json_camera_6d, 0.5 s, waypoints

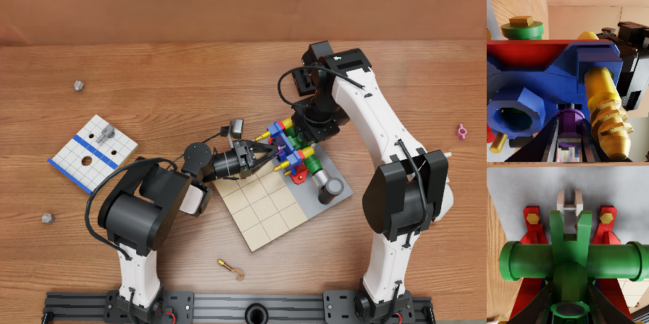R 140 -57 827, -19 45 87, 48 82 -32, 26. L 69 -25 810, 96 -27 10, 1 -33 -94, 18. Camera 888, 0 -36 -93
{"right": {"position": [0.140, -0.057, 0.827], "rotation": [0.854, -0.360, 0.375, 0.484, 0.815, -0.318], "gripper": 0.026}, "left": {"position": [0.069, -0.025, 0.810], "rotation": [-0.283, -0.906, 0.314, 0.006, -0.329, -0.944], "gripper": 0.018}}

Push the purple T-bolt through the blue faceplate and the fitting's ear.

{"right": {"position": [0.140, -0.057, 0.827], "rotation": [0.854, -0.360, 0.375, 0.484, 0.815, -0.318], "gripper": 0.000}, "left": {"position": [0.072, -0.026, 0.811], "rotation": [-0.282, -0.908, 0.311, 0.004, -0.325, -0.946], "gripper": 0.031}}
